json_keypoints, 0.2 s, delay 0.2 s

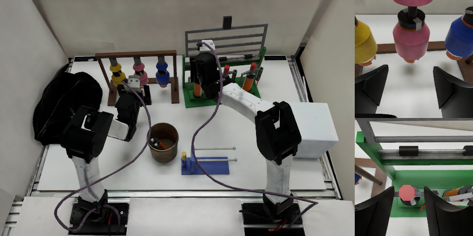R 521 -65 178, 91 10 -41, 11 -99 0, 46. L 487 193 105, 99 -7 -8, -7 -100 1, 73. Camera -178 14 954, 52 1 -85, 0 -100 -2
{"right": {"points": [412.1, -76.9, 226.7, 517.4, -32.0, 178.0, 524.6, -97.1, 177.7]}, "left": {"points": [367.9, 201.3, 115.3, 484.2, 146.8, 105.9, 490.3, 239.9, 104.9]}}

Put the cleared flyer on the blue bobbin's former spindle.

{"right": {"points": [384.9, -80.9, 245.1, 490.3, -36.6, 196.0, 497.2, -101.8, 195.8]}, "left": {"points": [367.9, 201.4, 115.2, 484.2, 146.8, 105.8, 490.3, 240.0, 104.9]}}
